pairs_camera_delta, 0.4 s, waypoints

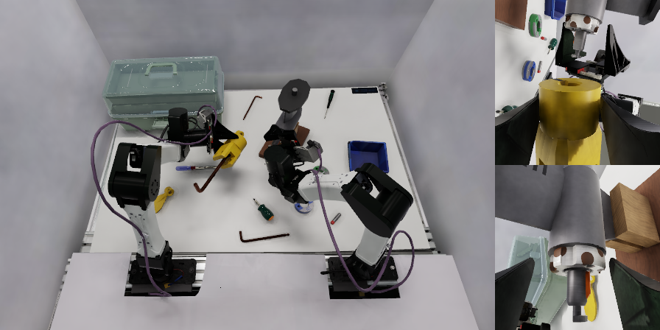R 108 -96 960, 27 -77 58, 46 63 63, 81. L -43 -72 956, 97 -9 20, 10 -63 -77, 63. Camera 946, -2 -50 -87

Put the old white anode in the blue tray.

R: position x=-1 y=+3 z=+6 rotation rx=-0.6 ry=+0.3 rz=-0.8 grip=-53 | L: grip=-42
